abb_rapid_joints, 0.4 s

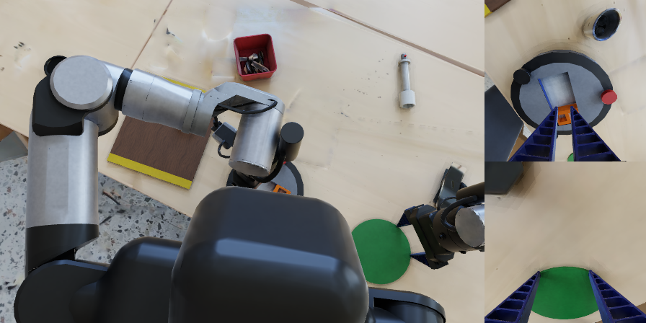R joints 17 -78 -1 -120 -79 74 -9, 172 -379 14, -6 10 -99, -87 -49 1, 70. L joints -94 36 -82 -109 89 75 -61, 257 -18 88, -4 -3 -100, 82 -58 -2, 19. Camera 92 -1 983, 21 3 -98, 14 -99 0
T_ROB_R: MoveAbsJ [17.5,-78.0,-1.1,-119.6,-79.3,74.1,-9.0], vmax, fine, tool0;
T_ROB_R: g_MoveTo 69.7;
T_ROB_L: MoveAbsJ [-93.6,35.9,-81.7,-109.4,88.6,75.2,-60.7], vmax, fine, tool0;
T_ROB_L: g_MoveTo 19.2;

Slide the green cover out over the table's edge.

T_ROB_R: MoveAbsJ [20.5,-74.7,0.1,-131.9,-71.9,75.4,1.4], vmax, fine, tool0;
T_ROB_R: g_MoveTo 69.6;
T_ROB_L: MoveAbsJ [-88.8,43.6,-80.7,-106.0,90.2,76.2,-35.4], vmax, fine, tool0;
T_ROB_L: g_MoveTo 19.8;
